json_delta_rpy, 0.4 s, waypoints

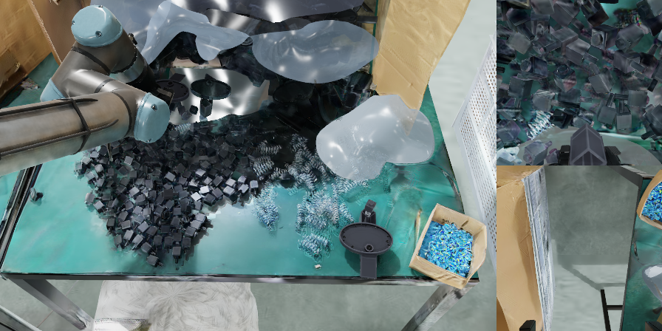R 372 -542 411, 47 -1 -88, 2 100 0, 88. L 694 277 75, 28 -9 -96, 31 95 0, 32. Camera -1 -4 842, 56 7 -82, 4 -100 -5

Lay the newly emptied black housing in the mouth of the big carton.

{"left": {"position": {"x": -0.5, "y": -0.7, "z": -13.8}, "rotation": {"roll": 0.3, "pitch": 1.3, "yaw": 0.0}, "grip": 0.52}}
